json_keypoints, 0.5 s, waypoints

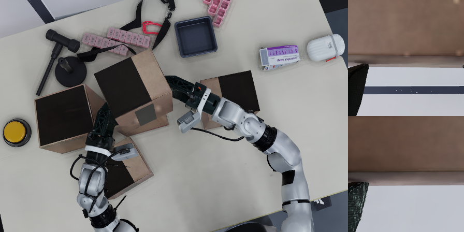R 448 38 337, 70 71 -2, 5 -2 100, 82. L 430 190 342, 84 -54 -2, -4 -2 -100, 82. Camera 200 105 1547, 14 -5 -99, -33 -94 0
{"right": {"points": [363.5, -47.3, 339.8, 445.5, 38.9, 286.5, 450.1, 37.3, 388.2]}, "left": {"points": [329.1, 254.4, 345.3, 428.3, 189.1, 291.4, 432.5, 191.0, 393.1]}}

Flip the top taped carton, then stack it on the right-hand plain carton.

{"right": {"points": [358.9, -16.6, 326.5, 439.0, 73.0, 276.1, 437.7, 73.7, 377.8]}, "left": {"points": [336.5, 243.1, 326.9, 436.8, 176.5, 277.0, 435.9, 176.6, 378.8]}}
